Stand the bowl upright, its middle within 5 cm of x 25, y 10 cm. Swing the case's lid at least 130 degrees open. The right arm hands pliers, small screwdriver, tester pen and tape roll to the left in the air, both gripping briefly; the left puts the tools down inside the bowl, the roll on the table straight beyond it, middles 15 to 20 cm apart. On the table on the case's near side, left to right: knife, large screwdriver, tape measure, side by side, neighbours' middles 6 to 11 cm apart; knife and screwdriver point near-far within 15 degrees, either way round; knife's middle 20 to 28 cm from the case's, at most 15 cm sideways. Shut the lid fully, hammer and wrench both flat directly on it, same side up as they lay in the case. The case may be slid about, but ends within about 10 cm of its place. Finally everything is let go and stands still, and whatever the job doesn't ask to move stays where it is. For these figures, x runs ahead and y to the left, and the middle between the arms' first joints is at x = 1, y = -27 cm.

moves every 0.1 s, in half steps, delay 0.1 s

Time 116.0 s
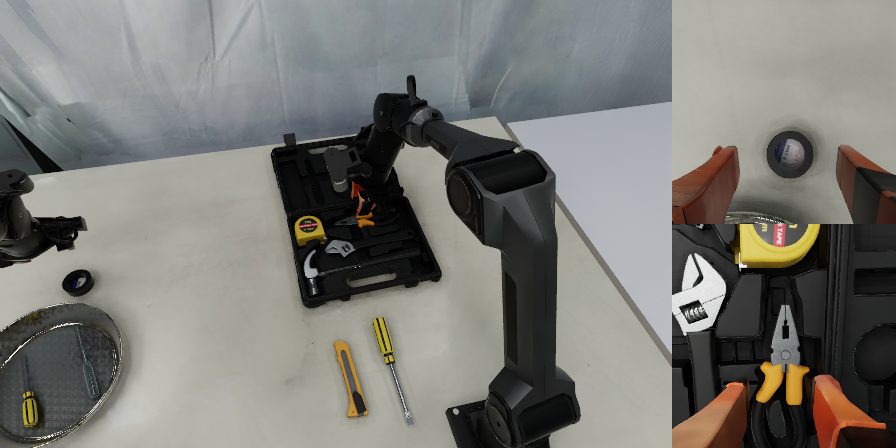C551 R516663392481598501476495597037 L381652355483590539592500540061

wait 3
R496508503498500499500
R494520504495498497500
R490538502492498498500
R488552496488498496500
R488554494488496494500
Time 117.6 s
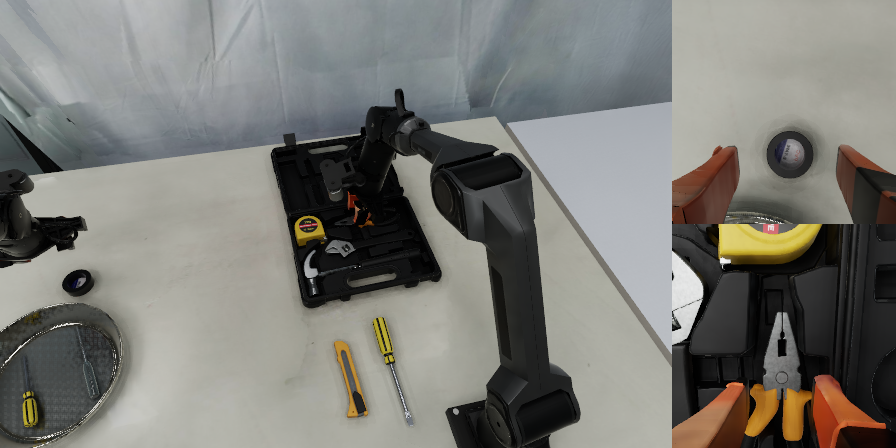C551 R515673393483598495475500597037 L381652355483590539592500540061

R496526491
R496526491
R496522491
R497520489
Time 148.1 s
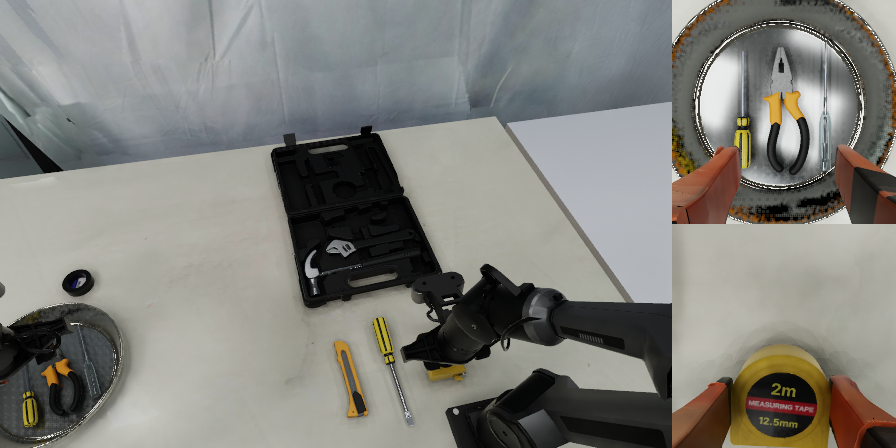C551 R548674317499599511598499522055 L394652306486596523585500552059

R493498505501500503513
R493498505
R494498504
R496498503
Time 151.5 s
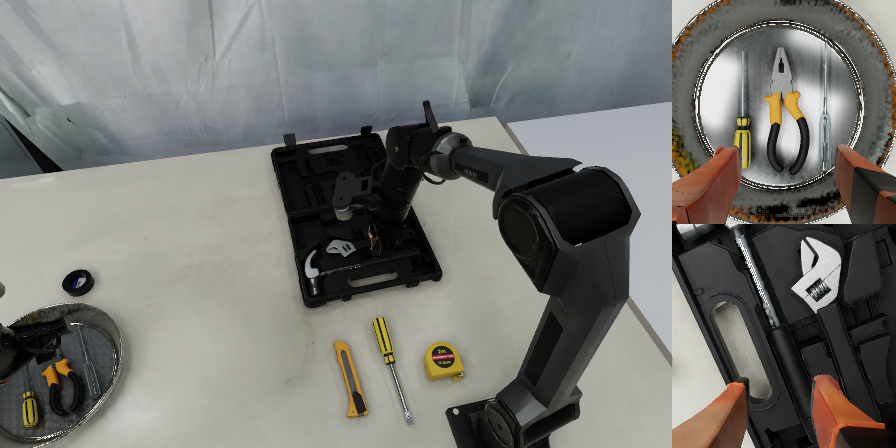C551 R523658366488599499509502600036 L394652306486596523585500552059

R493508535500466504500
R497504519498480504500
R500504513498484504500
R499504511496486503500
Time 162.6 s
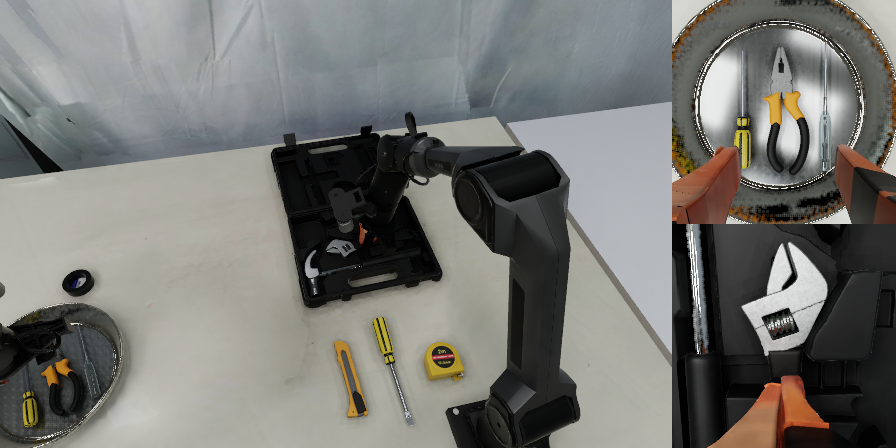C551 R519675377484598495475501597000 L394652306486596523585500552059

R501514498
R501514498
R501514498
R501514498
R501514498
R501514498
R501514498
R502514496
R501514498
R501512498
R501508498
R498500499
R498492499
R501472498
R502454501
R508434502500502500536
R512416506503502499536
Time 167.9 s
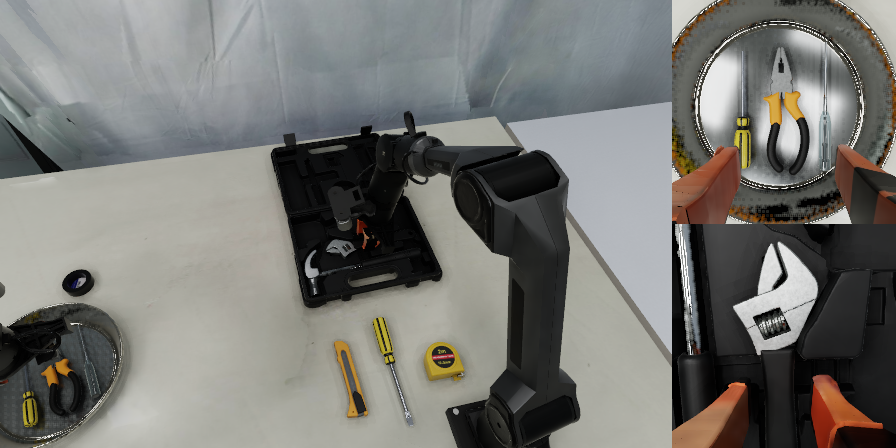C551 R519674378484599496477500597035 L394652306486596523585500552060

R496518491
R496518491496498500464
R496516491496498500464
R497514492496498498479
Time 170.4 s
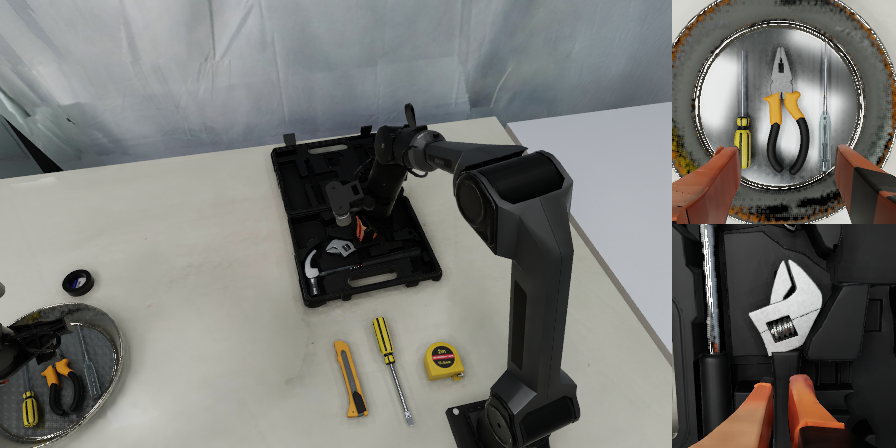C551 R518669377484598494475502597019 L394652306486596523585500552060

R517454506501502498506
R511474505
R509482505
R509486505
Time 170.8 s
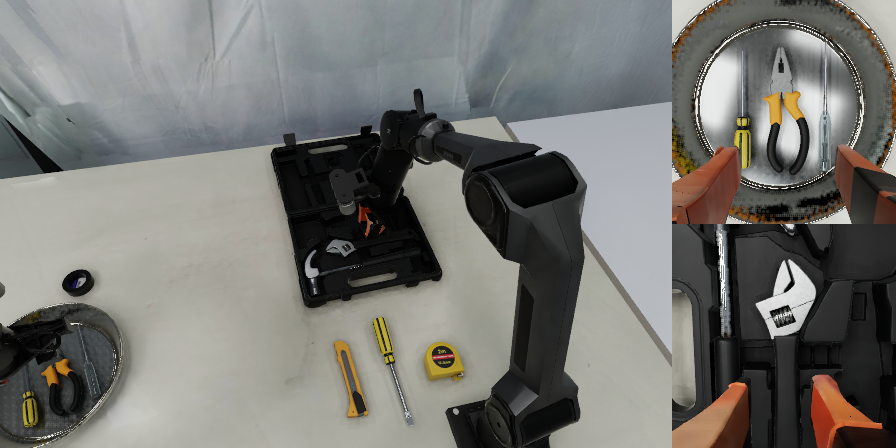C551 R519663377484598494474502597034 L394652306486596523585500552060

R509488505
R508488506
R506486505
R504488505
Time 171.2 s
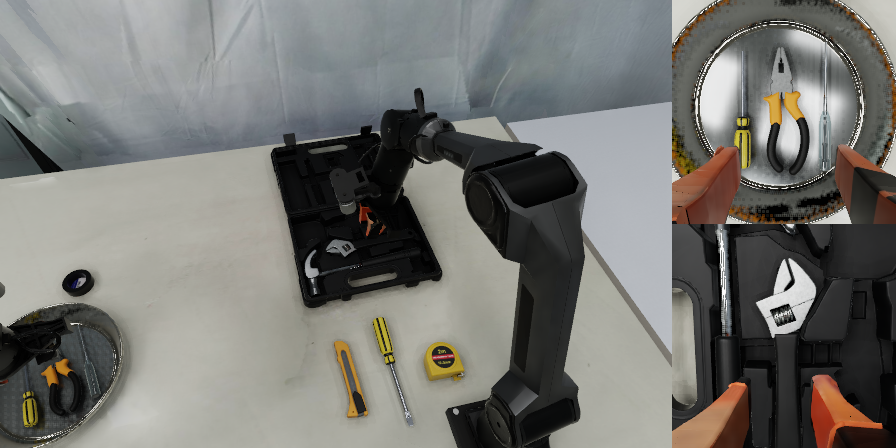C551 R520663377484598493475502597034 L394652306486596523585500552060

R504492502
R502496501
hold
hold
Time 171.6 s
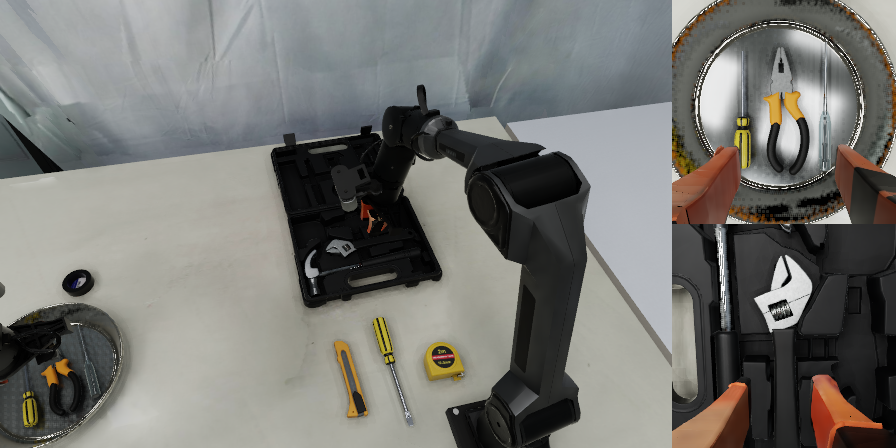C551 R520661377484599494475502597034 L394652306486596523585500552060

hold
R497514501
R495530502
R490546502502498501500
R489560499
R487562495
R488550494
R486542493
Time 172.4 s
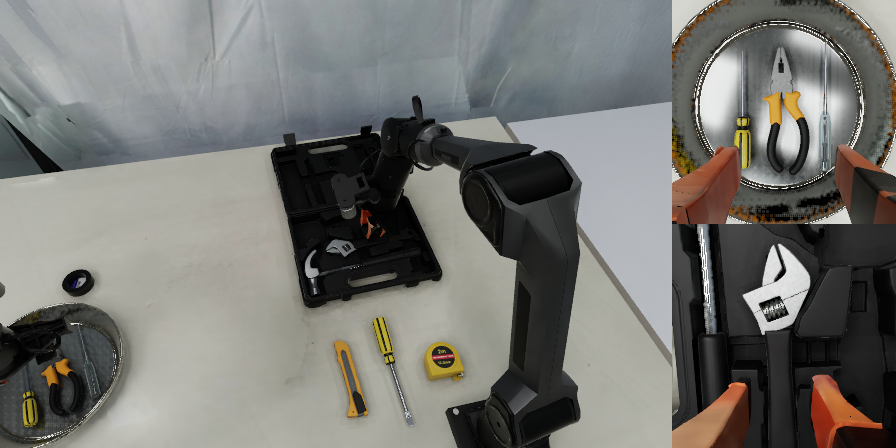C551 R520668378484599495477501597034 L394652306486596523585500552060

R487538491
R487536491
R489532490
R491532491
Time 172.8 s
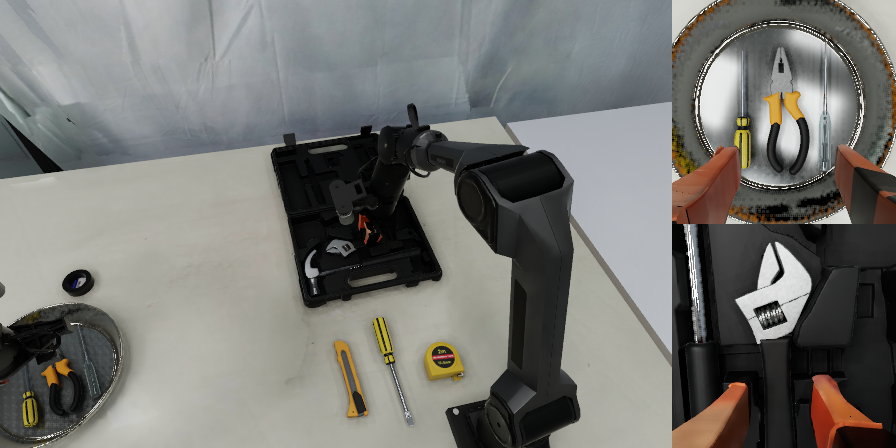C551 R520671378484599496476501597034 L394652306486596523585500552060

R491532491
R491530491
R492528489
R492526489
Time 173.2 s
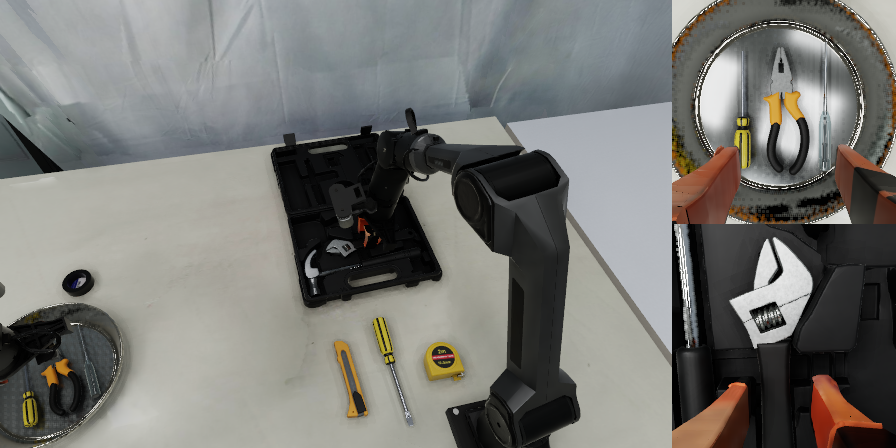C551 R520674379484599496476501597034 L394652306486596523585500552060

R492524489
R492520489
R492518489
R492520489
R492520489
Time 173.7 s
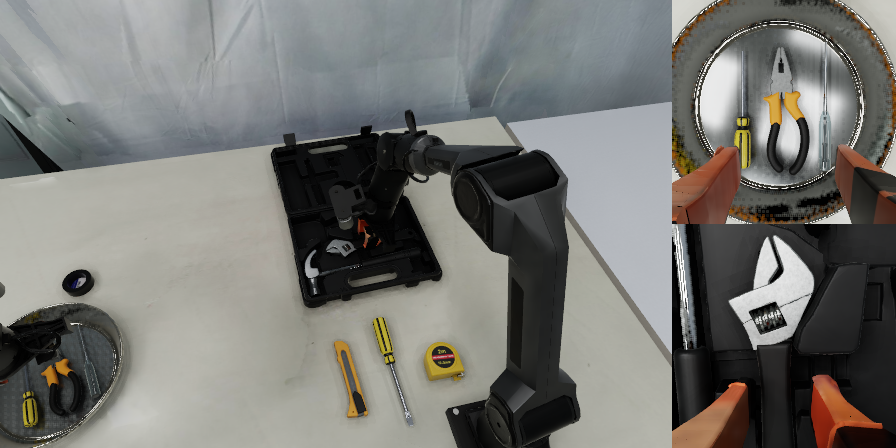C551 R520674379484599496476500597034 L394652306486596523585500552060

R494518490
R494518490
R494516490
R496518491497498501465
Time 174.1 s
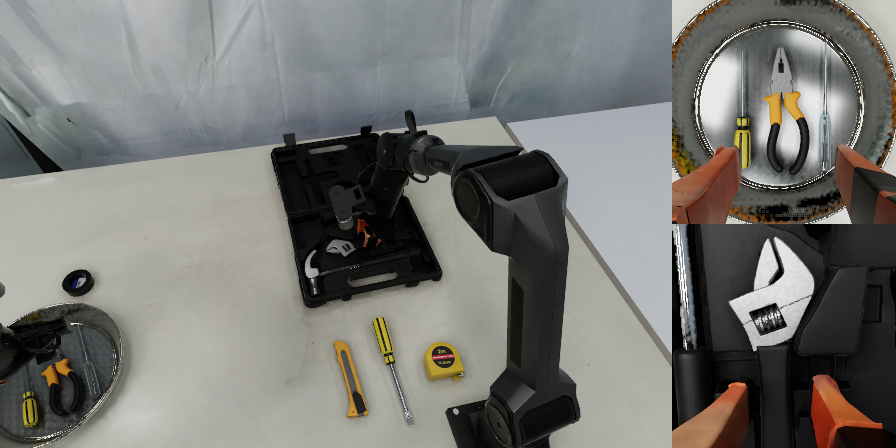C551 R519674379484599496476500597035 L394652306486596523585500552060

R494518490497498501465
R496516494498498499479
R497514501
R500514500
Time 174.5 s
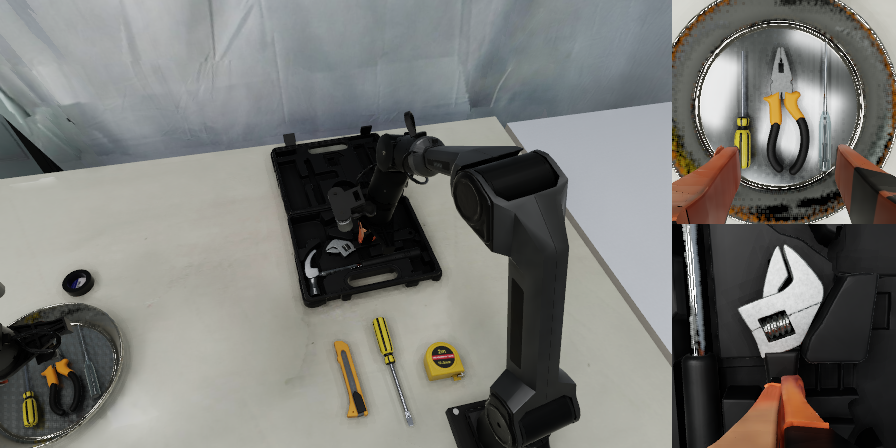C551 R519675377483598495475501597000 L394652306486596523585500552060

R500514500
R500514500
R500514500
R501514498
R501514498
R501514498
R501514498
R501514498
R501514498
R501514498
R501510498
R501506498
R501498498
R499490497
R497488496498500499536
R494488495498500499536
R495488497500500500526
R496488498500502500506
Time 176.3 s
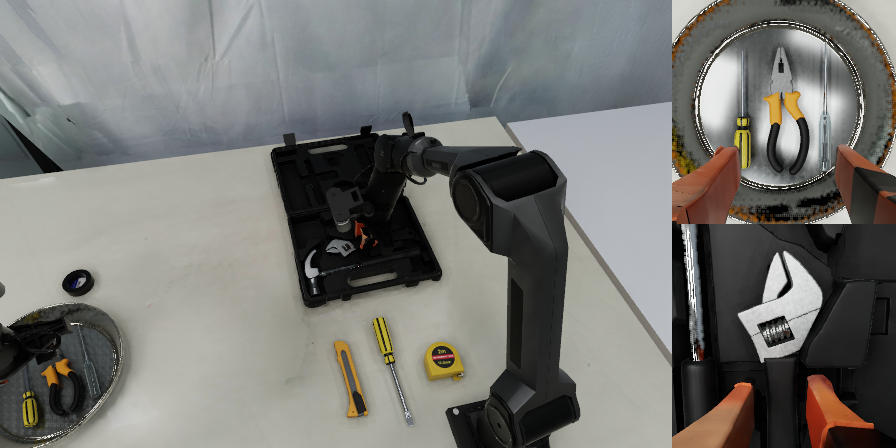C551 R518674377483598495474501597032 L394652306486596523585500552060

R498492499
R500496500
R500502500
R502506501
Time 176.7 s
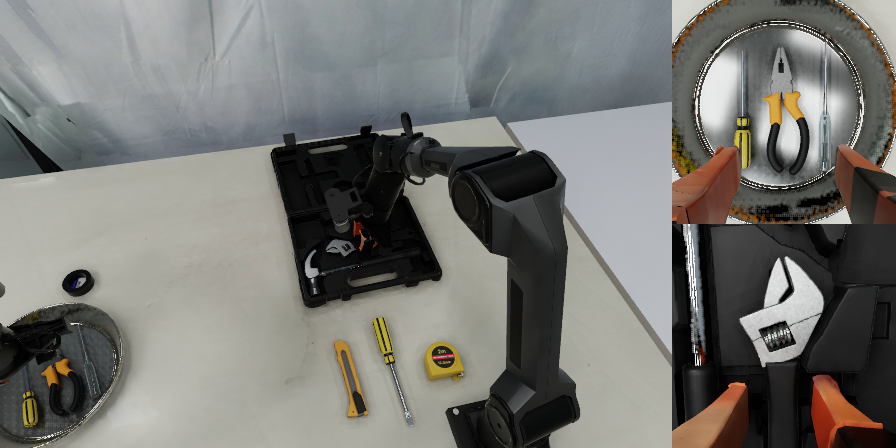C551 R517675377483598495475501597035 L394652306486596523585500552060

R500506500
R500508500
R500508500
R500504500
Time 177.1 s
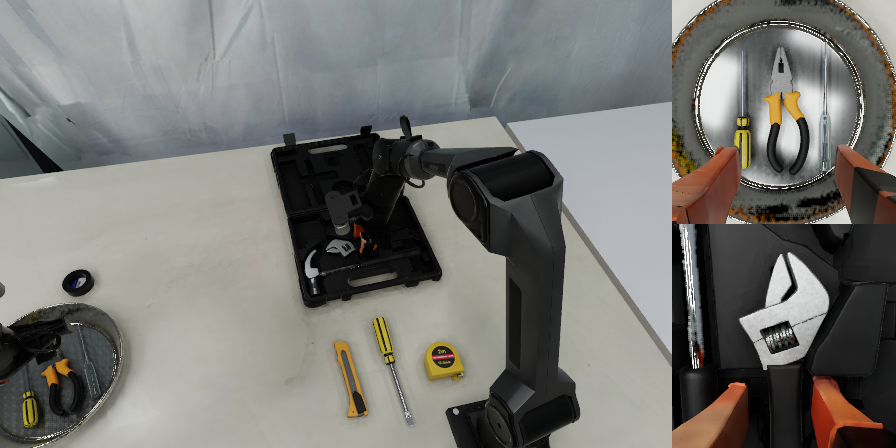C551 R517676377483598495475501597035 L394652306486596523585500552060

hold
hold
hold
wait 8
R501498503501500498464
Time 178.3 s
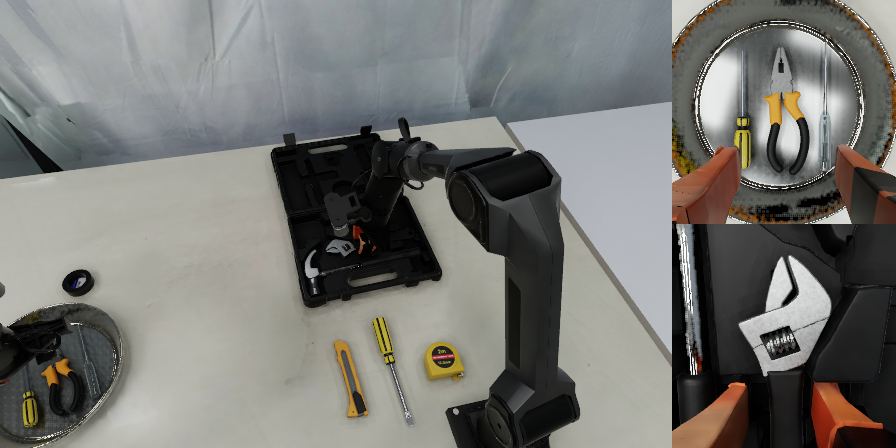C551 R517677376483598495475501597035 L394652306486596523585500552060

R501498503501500498464
R501498503499500497478
R499498502498498499479
R499498502498498499479
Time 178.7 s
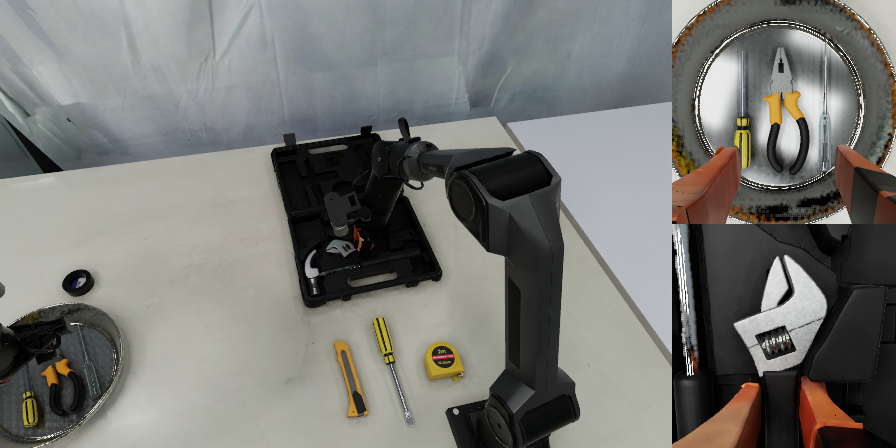C551 R517677377483598495476501597022 L394652306486596523585500552060

hold
hold
hold
hold
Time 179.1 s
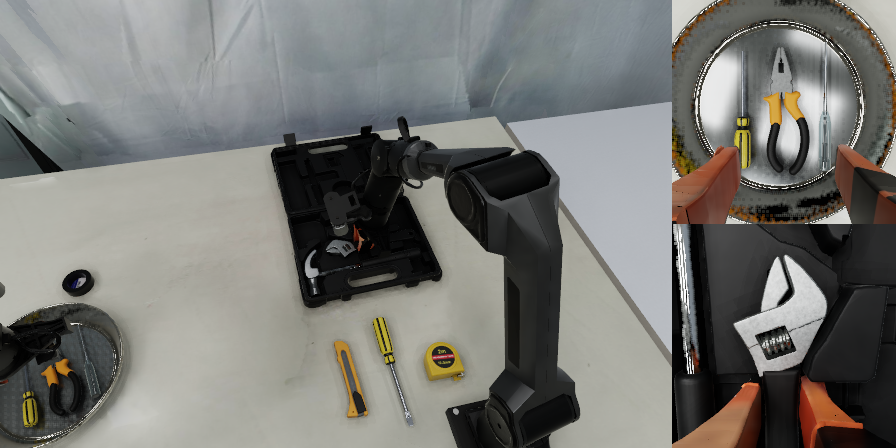C551 R517677377484599494475502597022 L394652306486596523585500552060

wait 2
R499496502
R499494502504500502490 L500498500
R498486504
R497478505505500503490
R495466509509500505490
R495454511512500506490
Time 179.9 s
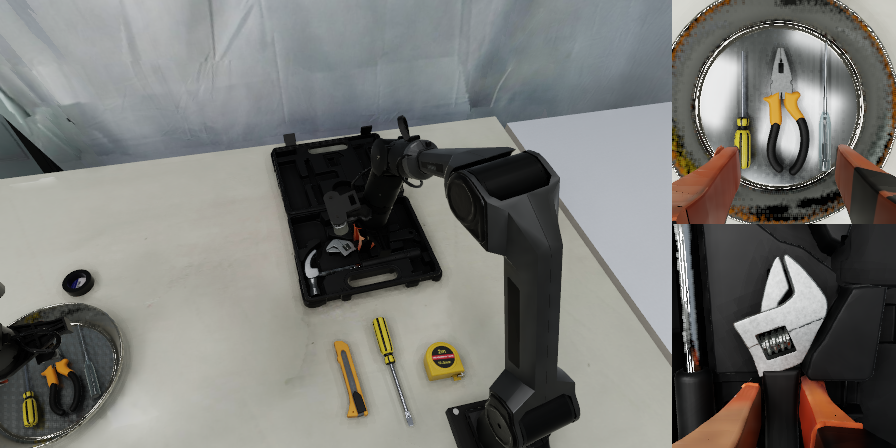C551 R517676377484599495475501597022 L394652306486596523585500552060

R494442512514500507490
R493434514516500508490
R512434520511508505490
R530434524504514505490
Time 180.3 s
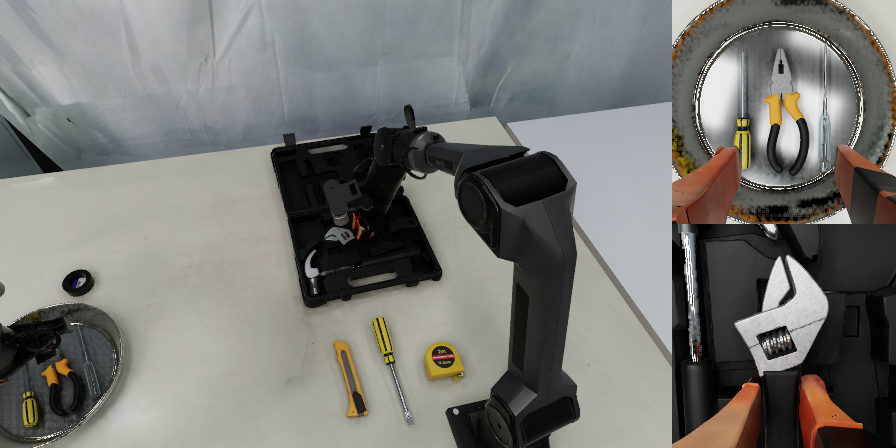C551 R516668379481598501475494597022 L394652306486596523585500552060

R554450535501524503490 L504498506497504501500
R573466542500532500490 L505496516497508501500
R581480544500534500490 L507496522497512501500
R585486541500536500490 L513494536496520500481
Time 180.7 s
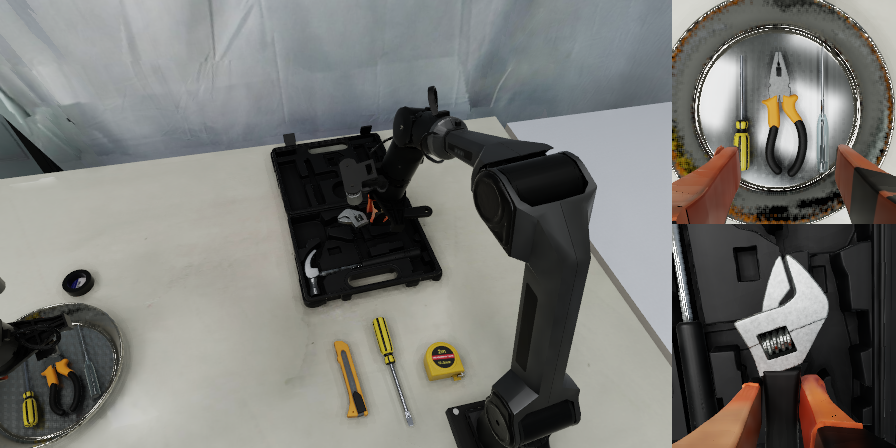C551 R524662384481598503486494599022 L394651308486596523586500551060

R585492537497536501490 L519492546495526502481
R585496535497536501490 L524490555495530502489
R560498524497524501490 L518496539495522502500
R560502519497524501490 L521498538495524502500
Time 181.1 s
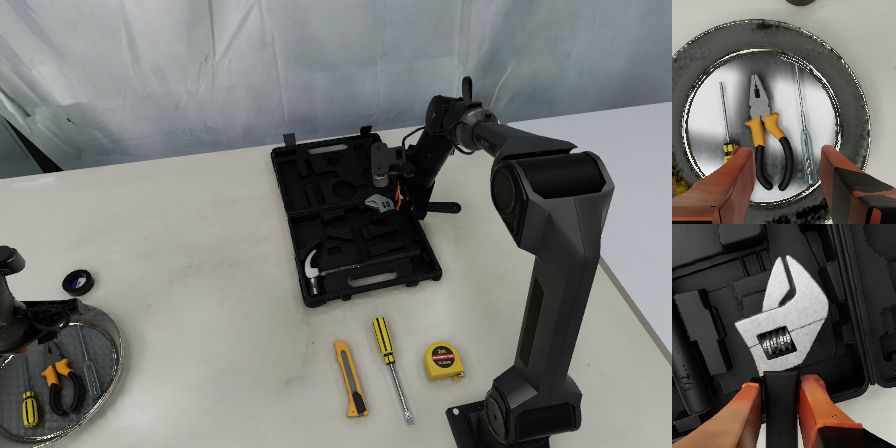C551 R538661389482598505505496600022 L396649315488596523592502539041

R566504520497526501490 L525498542493526501500
R580506523497532501490 L530494551493532501500
R562504519500524500490 L523498539496522500500
R564506515500524500490 L526498536496522500500
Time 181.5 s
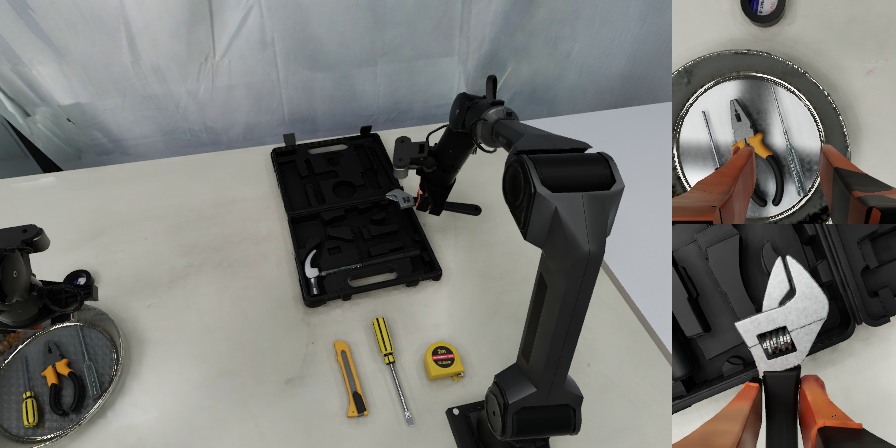C551 R549662392483598505518498598022 L400648323490597523597504525041

R570510513499526502490 L531500541496524500500
R584512516497532501490 L538498549493530501500
R567510514499526502490 L530500538495524502500
R566510511500526500490 L533502537495524502500
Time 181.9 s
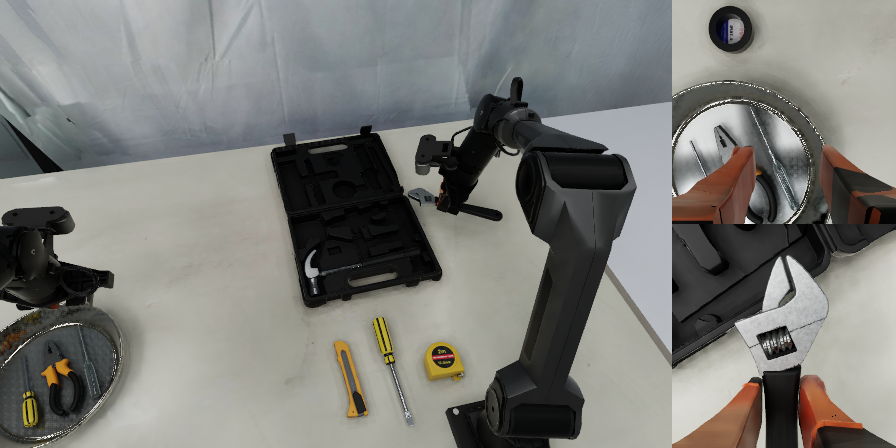C551 R560664394484599506531500595022 L404647330492597522599505512041

R570514509499528502490 L538502540495526502500
R581518508499532502490 L545502548493532501500
R572530508500528500490 L556502553493536501500
R554538508502522501490 L564504555493540501500
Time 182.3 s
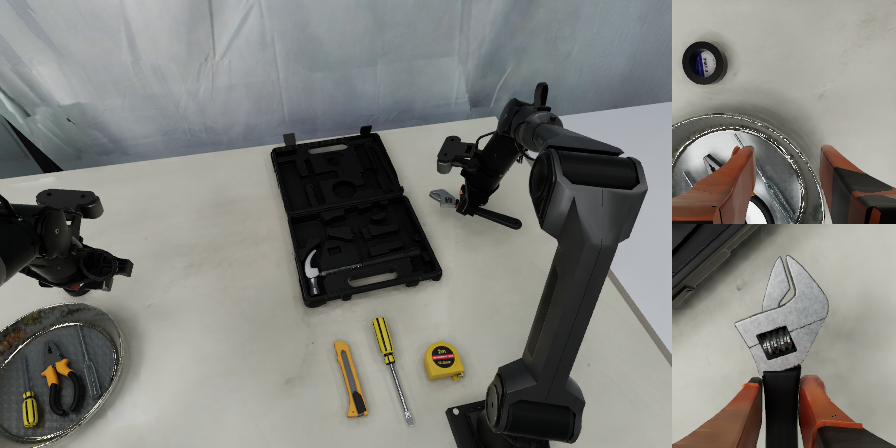C551 R571667393484599505545503589022 L410646337495598521600506496041

R534534508503514499490 L556504544495534502500
R519538507503508499490 L559506542495534502500
R508544502 L566508543495536502500
R504540500 L560508537495532502500
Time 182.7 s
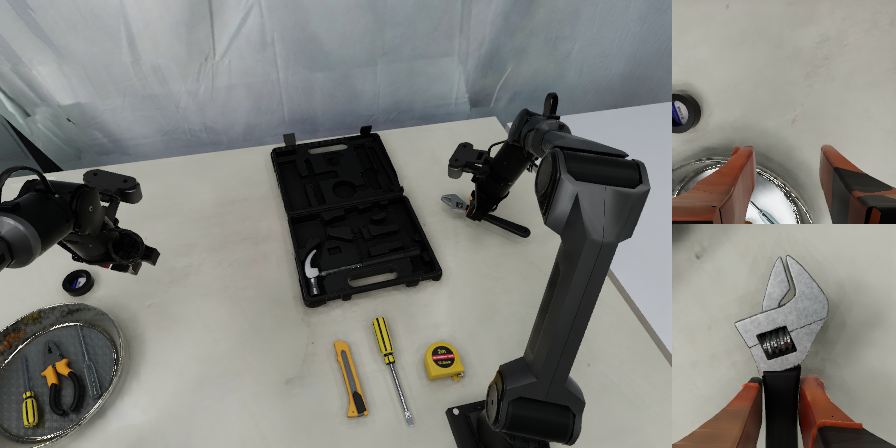C551 R576673394485599506550502586022 L420646346498598519597507476041

R503532499 L565510536495534502500
R502524501 L571510537495534502500
R501516503 L567510532495532502500
R501512503 L570512529495534502500
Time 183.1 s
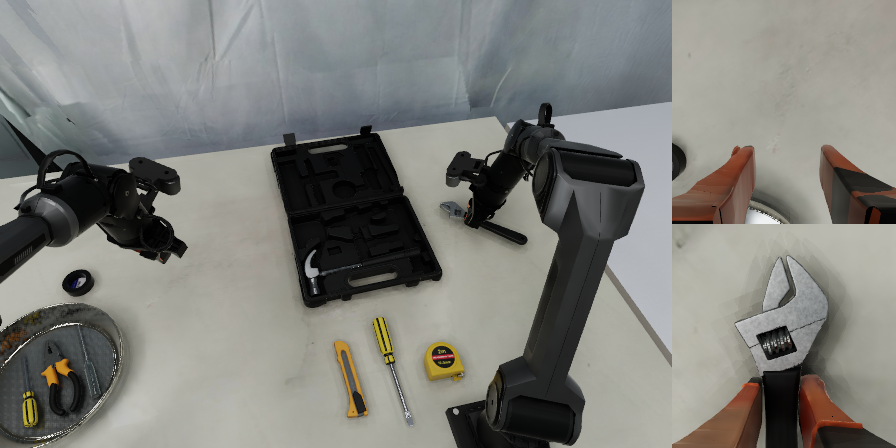C551 R576678394486599506551502586022 L430647352500598518591507458041

R501506503 L575514529495536502500
R502504501 L570514525495532502500
L575516521495532502500
L580516519495534502500
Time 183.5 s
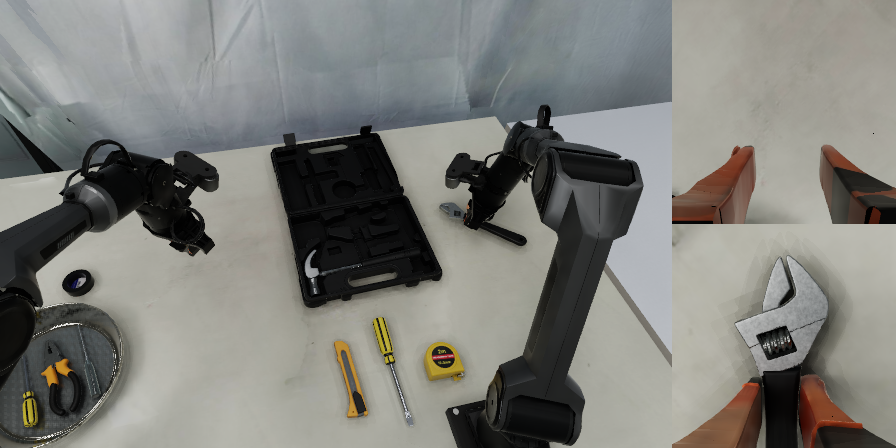C551 R576679394486599506551502586022 L441648358502599516581507442041

L575516516496532500500
L579518513496534500500
L582520511495536502500
L577518508496534503500
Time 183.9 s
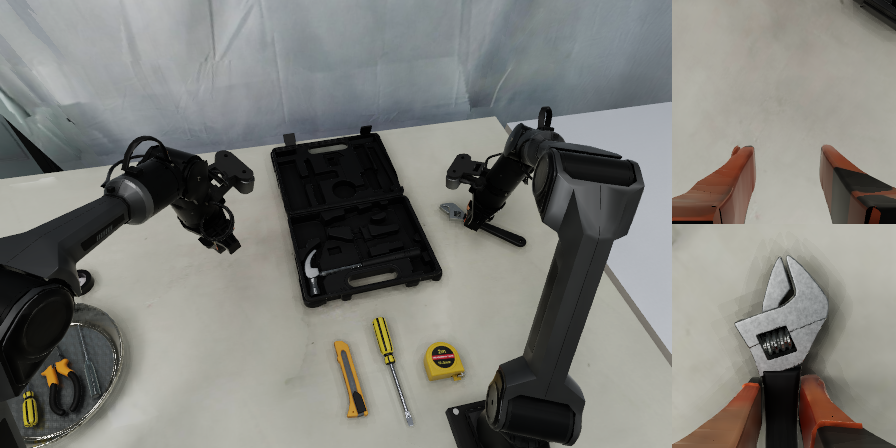C551 R576679394485599507552502586022 L453651361504599513569507428041

R500498500500500500517 L581520504496534503500
R500498500500500500517 L585522501495534502500
R500498500500500500514 L581520499496532500500
L582522493496534500500
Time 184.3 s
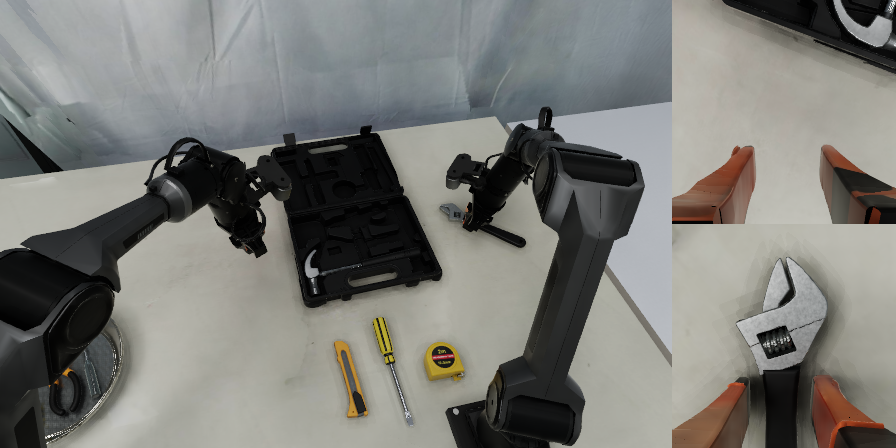C551 R576679394485599507552502586036 L466653363505599511554506416041

L582524490497534501500
L580524489496534503500
L554518492497522501500
L546516490497518501500
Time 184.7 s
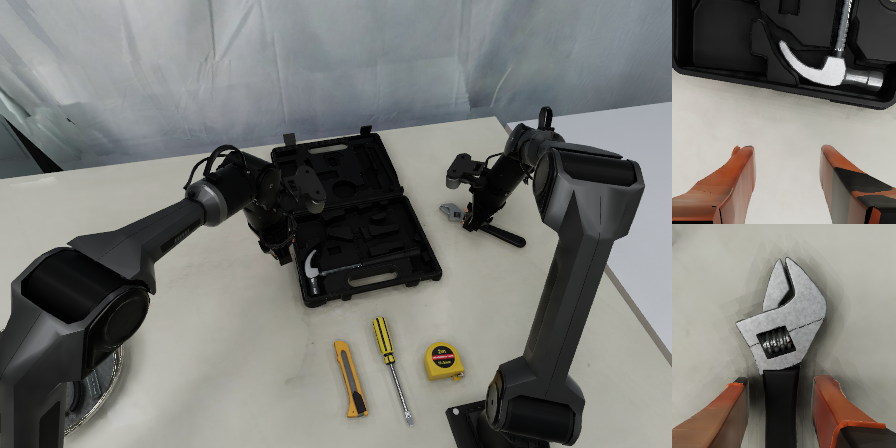C551 R576679394485599507552502586037 L479656362507599509538506408041

L541514490497516501500
L541514490497516501500
L539514489497516501500
L533512488497514501500
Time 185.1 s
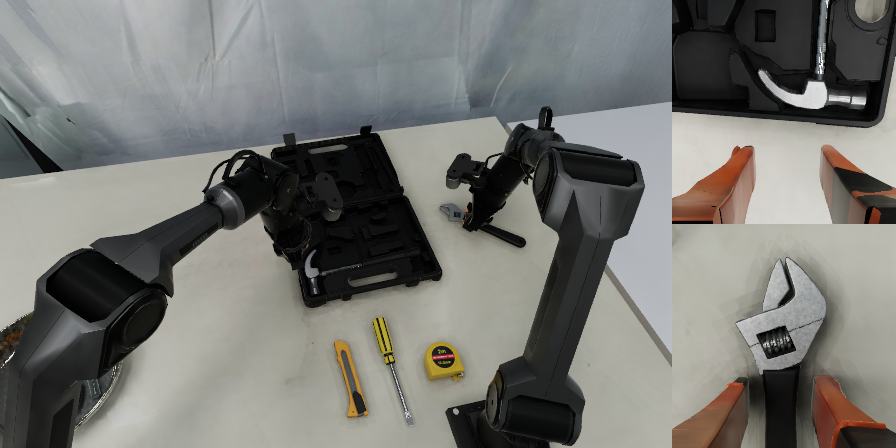C551 R576679394485599507552502586037 L485658361507599508530505405041

L527510491497510501500
L524510492497508501500
L518508491497506501500
L518508491497506501500
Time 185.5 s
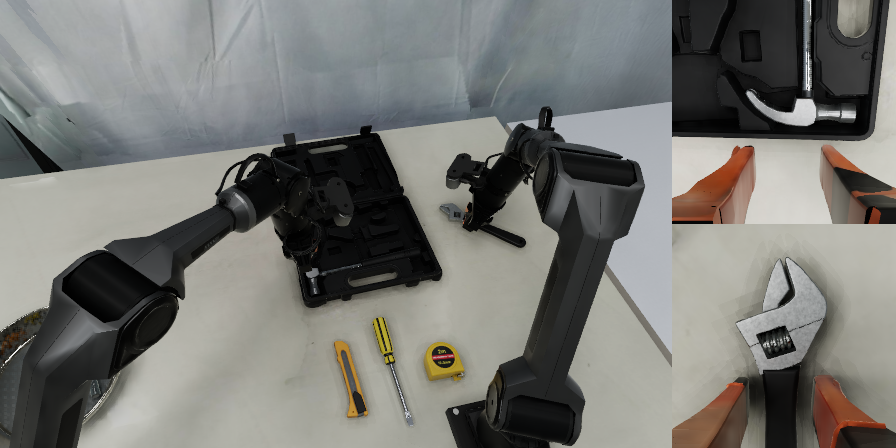C551 R576679394485599507552502586037 L489659360507600507525505403041

L518508491498508499500
L520508492498508499500
L515508492
L512506495
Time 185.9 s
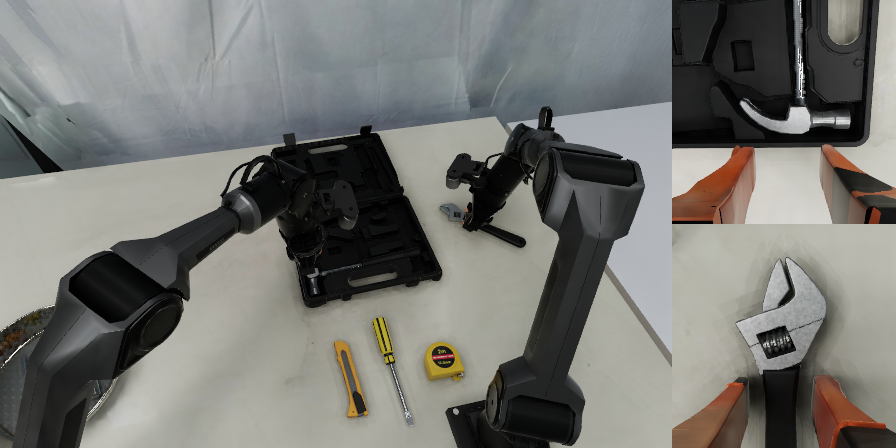C551 R576679394485599507552502586037 L491660360507600506521505402041

L507506495
L507504495
L507506495
L507506495
L505504496
L504502497
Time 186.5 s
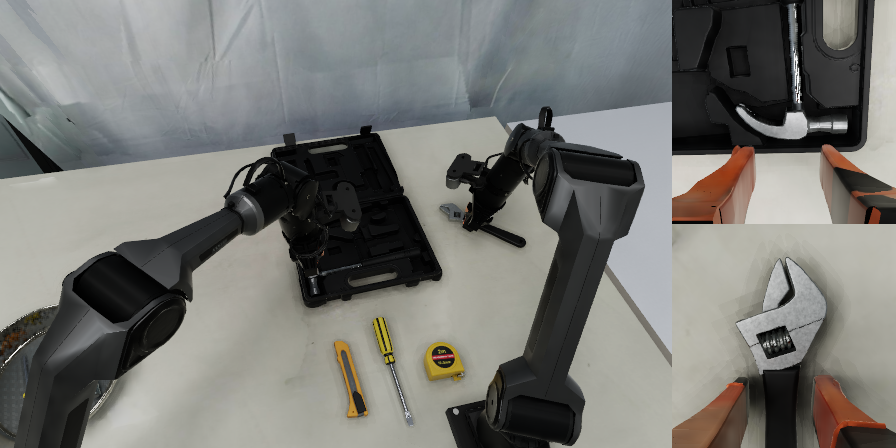C551 R576679394485599507552502586037 L492660359507600506520504402041

hold
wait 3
R498488499 L500502500499500502491
R498474499 L501506498497502501491
R495448509503504499500 L503512499497504501495
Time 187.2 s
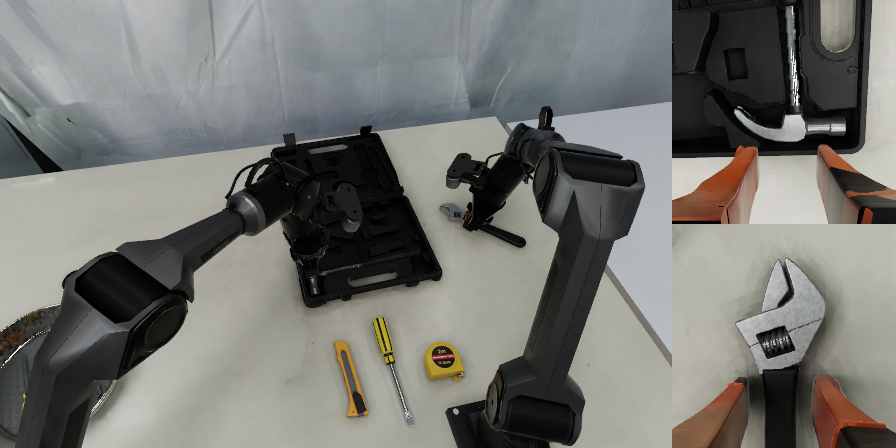C551 R576678395485599507552501586037 L492660359508600506520504402034

R492428516504508500500 L504516500497506501500
R493444514503506499500 L504512500
R482454531506512496510 L504512500499506502500
R471464548511520497510 L504512500499506502500
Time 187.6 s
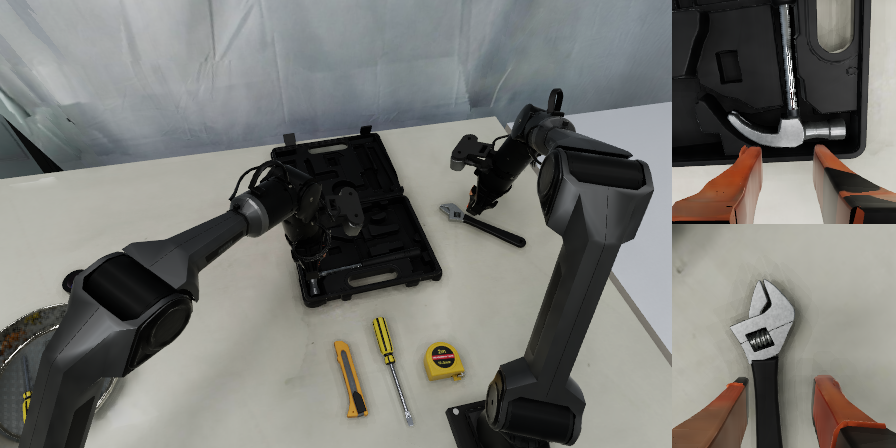C551 R577669398486598512556498583039 L493663359507600504518502402032

R466466552513522497506 L504512500500506500500
R460468560514524498500 L504514500499506502500
R458470568518526500500 L504514500499506502500
R460472569518526500500 L506514501500506500500
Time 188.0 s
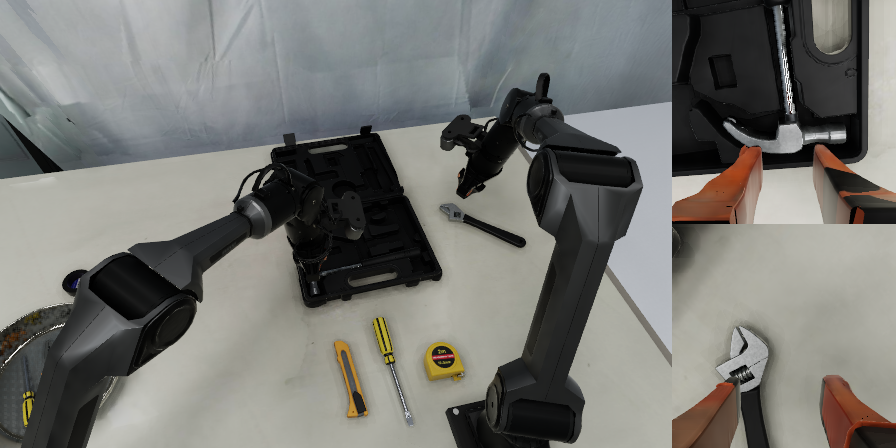C551 R572663406489597520565492575047 L493665359506600503515502401032

R453480570519526503500 L506514501500506500500
R448482570521526504500 L506512501500506500500
R448484566521526507500 L508512502500506500500
R444488566522524509500 L508512502500506500500
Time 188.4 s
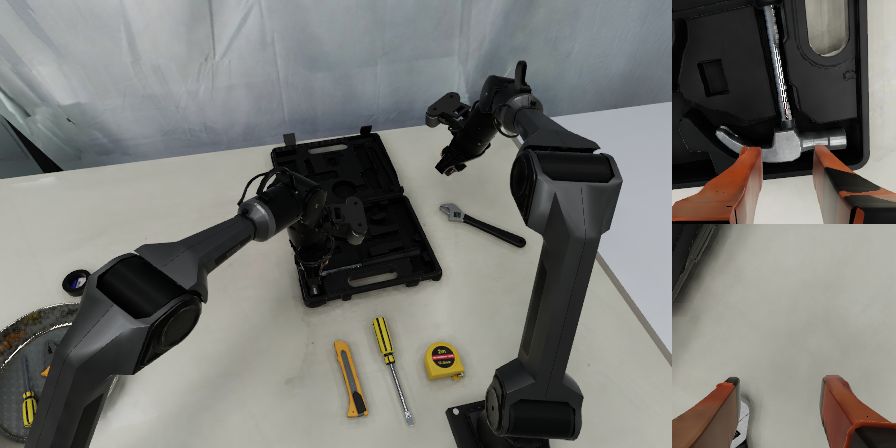C551 R565658417492595532576485564047 L494667358506600501512501401032

R438488567523524512500 L508514502500508500500
R440490564521522511500 L505512503500506500500
R435494561522522514500 L505512503500506500500
R429496560523522516500 L505512503500506500500
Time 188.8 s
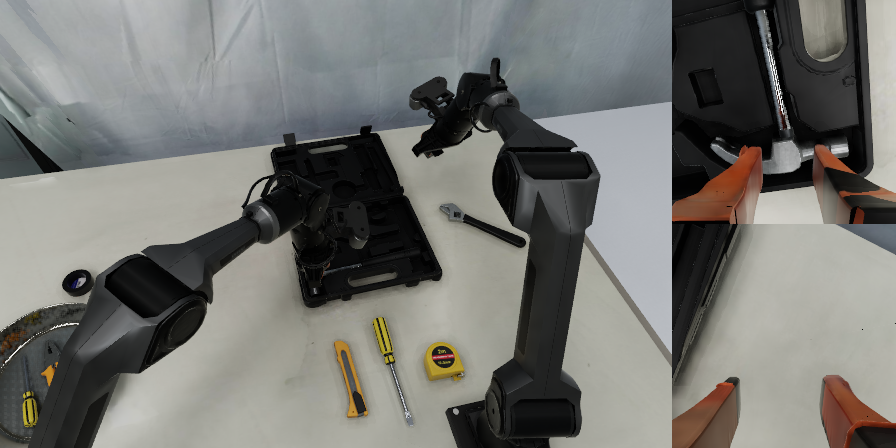C551 R556656426493590544584482551047 L495669358505600500508500400032

R430498556523520516500 L506510501
R425500554522518518500 L504506500
R421500554523516521500 L504504502
R425500549523514521500 L503502504
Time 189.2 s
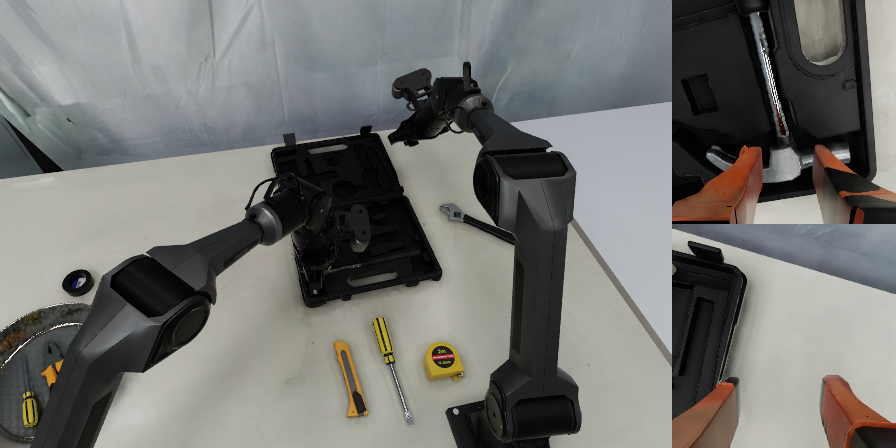C551 R546655435491583555591485538047 L495671358505600500506499400032

R426502543520512522500 L503502504
R433504535517510520500
R440504530516508517500
R449502525512508515500
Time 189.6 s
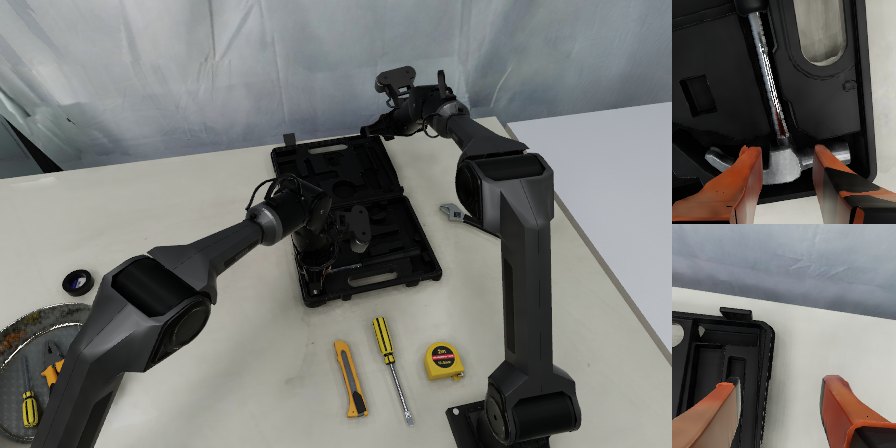C551 R535656440486576563595492530047 L495671358505600500506499400032

R457502523511506513500
R468502515509504509500
R471502512508502506500
R472502510506500505500
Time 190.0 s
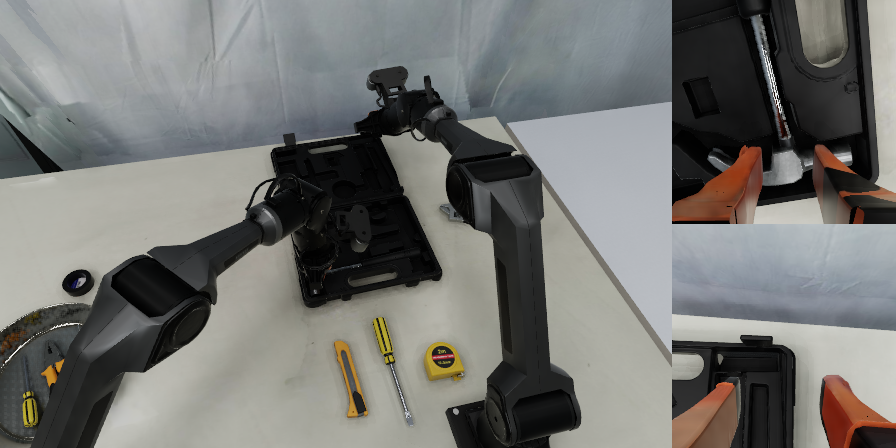C551 R530656443484572567597497526047 L496671359505600500506500400032

R472506510506500505500
R472504510506500505500
R470504510508500506500
R470502510506500505500
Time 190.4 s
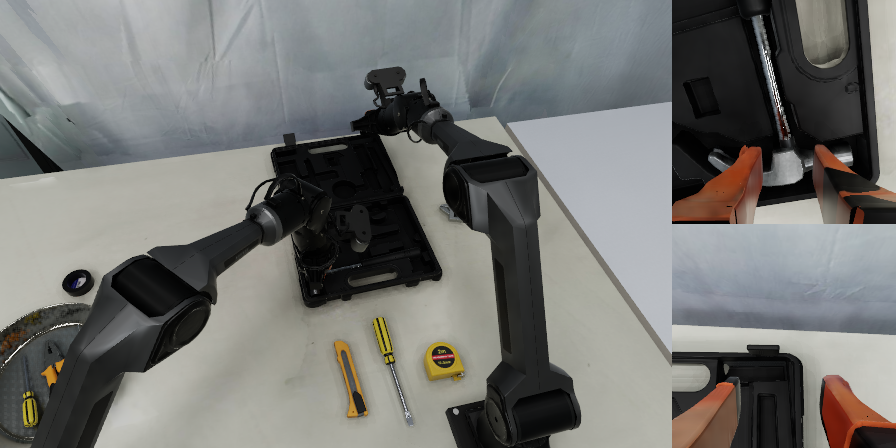C551 R528657444483570569597499524047 L496671359505600500506500400032

R476502508505500503500
R484504505
R487504504
R487502503
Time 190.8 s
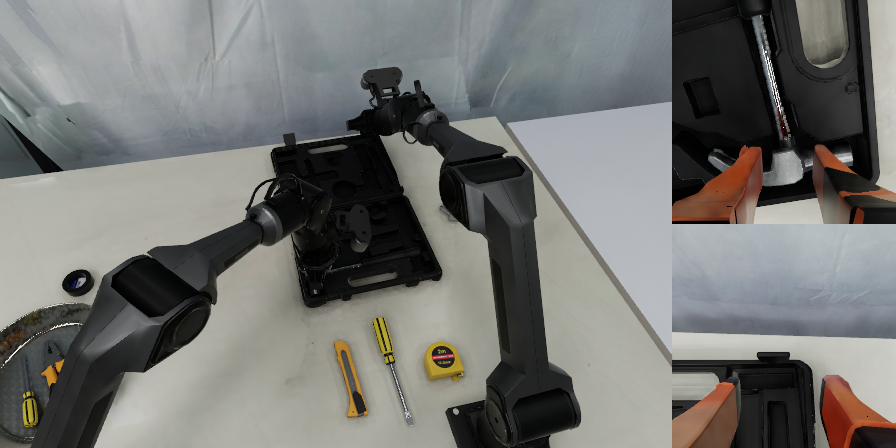C551 R526657445483569570597500523047 L496671359505600500506500400032

R487502503
R489502503
R492502503
R493504501
